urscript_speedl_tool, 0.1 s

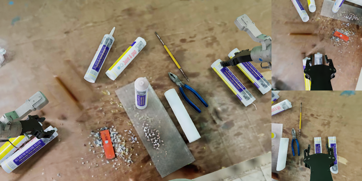R 366 928 488, -33 88 34, 82 9 56, 70. L -322 950 231, 39 88 27, 66 -7 -74, 56. Camera 1048, 0 93 36, 100 0 0

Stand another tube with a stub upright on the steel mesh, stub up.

speedl(in_tool([0.000, 0.000, 0.000, 0.00, 0.00, 0.00]), a=5) # right
rq_move(1) # right
speedl(in_tool([-0.211, -0.114, -0.060, 0.22, -0.95, -0.22]), a=5) # left
rq_move(60) # left
